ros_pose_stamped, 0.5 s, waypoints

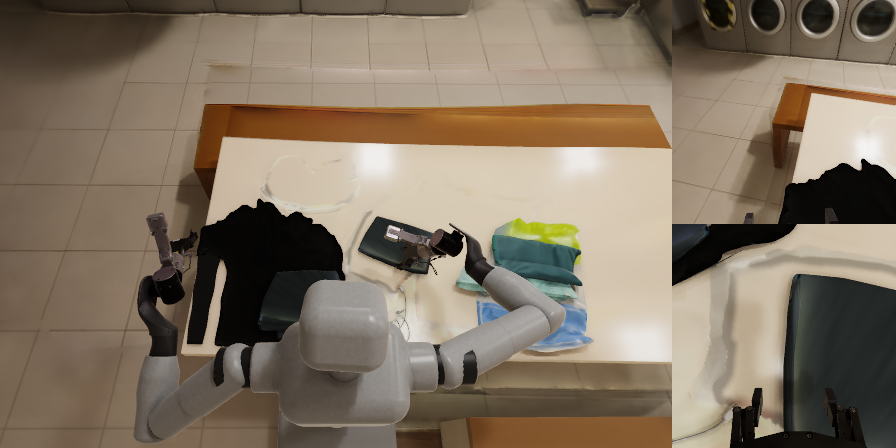R 429 -226 102, 22 38 -90, 93 -36 8, 60. L 422 491 291, 82 21 -52, 25 -97 0, 71. Camera -139 27 1406, 47 -2 -88, -1 -100 1
right_pose: {position: {x: 0.4289, y: -0.2263, z: 0.1019}, orientation: {x: -0.798, y: -0.558, z: -0.205, w: 0.095}}
right_gripper: {position: 0.0597}
left_pose: {position: {x: 0.4216, y: 0.4906, z: 0.2911}, orientation: {x: -0.866, y: -0.112, z: -0.484, w: 0.061}}
left_gripper: {position: 0.0706}

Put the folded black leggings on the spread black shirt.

right_pose: {position: {x: 0.4371, y: -0.2076, z: 0.0427}, orientation: {x: -0.799, y: -0.557, z: -0.204, w: 0.096}}
right_gripper: {position: 0.0603}
left_pose: {position: {x: 0.4216, y: 0.4905, z: 0.2909}, orientation: {x: -0.866, y: -0.111, z: -0.484, w: 0.062}}
